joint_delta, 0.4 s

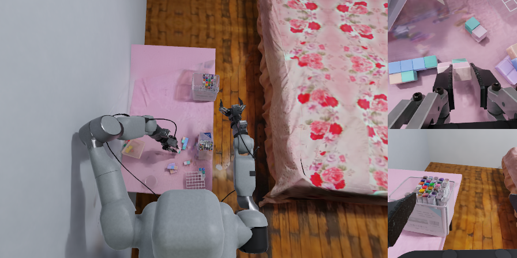R joints -57 80 32 95 8 -23 -10, 665 -219 261, 96 13 -25, 14 -99 0, 100. L joints -33 -70 124 -79 -60 -18 34, 408 78 78, -20 -45 -87, -93 37 3, 19. Camera 56 -6 1448, 34 -1 -94, 1 -100 2

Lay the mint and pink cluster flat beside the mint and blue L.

L539497531584416413505488
